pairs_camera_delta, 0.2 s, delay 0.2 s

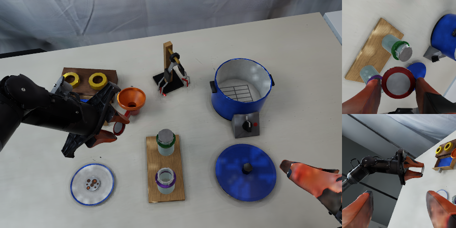R 180 80 439, -85 -42 30, 29 10 95, 54. L -112 27 622, 54 21 81, 59 -78 -19, 35. Camera 743, 0 -52 -86

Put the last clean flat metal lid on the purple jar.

R: position x=-5 y=+12 z=-29 rotation rx=-7.1 ry=-11.6 rz=-2.9 grip=+1 | L: position x=+49 y=+8 z=-55 rotation rx=-3.8 ry=+7.5 rz=-11.9 grip=-11
